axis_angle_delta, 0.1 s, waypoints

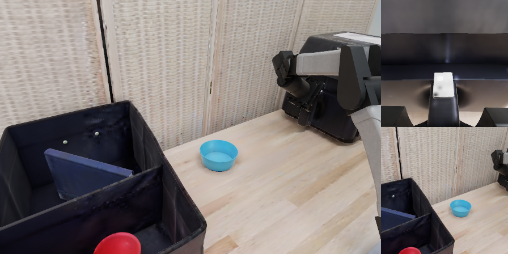R 450 -331 100, -4 -86 -50, -100 6 -1, 30. Camera -9 461 491, 72 -48 -50, -54 -84 2

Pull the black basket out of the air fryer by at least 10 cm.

position: 0.2 5.8 -1.0; rotation: 0.93 -0.02 0.36 2.7; gripper: 0.0
